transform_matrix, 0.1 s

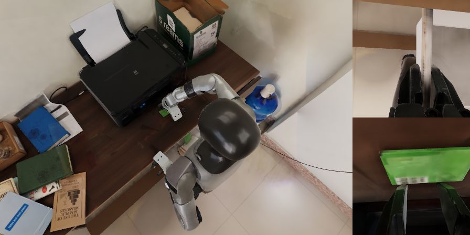R 351 -28 13, 41 1 -91, -3 100 0, 32. L 113 130 -65, 46 -2 -89, 14 -99 9, 7. Camera -69 200 896, 34 -25 -91, -58 -81 0
right matrix: -0.913 -0.026 0.407 0.351 -0.023 1.000 0.012 -0.028 -0.407 0.001 -0.913 0.013; gripper: 0.032
left matrix: 0.877 0.138 0.460 0.113 0.165 -0.986 -0.017 0.130 0.451 0.091 -0.888 -0.065; gripper: 0.007

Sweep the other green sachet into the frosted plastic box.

right matrix: -0.919 -0.032 0.393 0.329 -0.028 0.999 0.018 -0.026 -0.394 0.006 -0.919 0.009
left matrix: 0.878 0.138 0.459 0.113 0.164 -0.986 -0.018 0.130 0.451 0.091 -0.888 -0.065; gripper: 0.000
